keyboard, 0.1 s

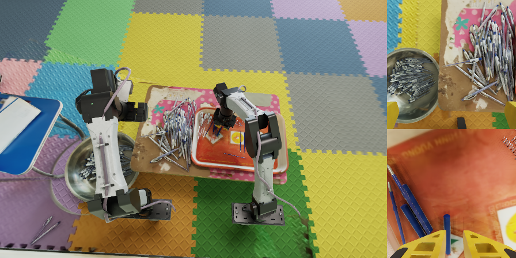R 146 948 511, 0 100 -1, 90 0 -43, 14. L -222 667 416, 4 88 48, 100 -1 -5, 94. Camera 984, 1 89 46, 100 -1 0

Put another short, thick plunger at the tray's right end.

R> a1 f3
